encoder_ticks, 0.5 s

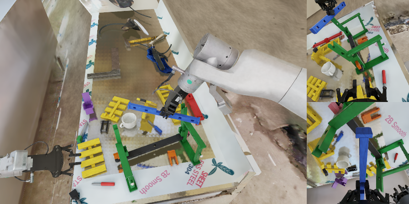R joints 123 21 -113 -67 -104 -55 -54, 513 -22 220, 14 39 -91, -93 36 1, 9. L joints -115 74 128 -81 -67 -31 -69, 430 264 140, 18 -90 -40, -92 0 -40, 18. Camera 121 71 694, 68 -10 -73, -15 -99 0
3453,2284,757,1286,867,1424,1430,9,734,2893,3510,1126,1288,1700,1258,18

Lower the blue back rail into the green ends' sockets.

3390,2209,708,1269,915,1468,1514,0,734,2893,3510,1126,1288,1700,1258,17
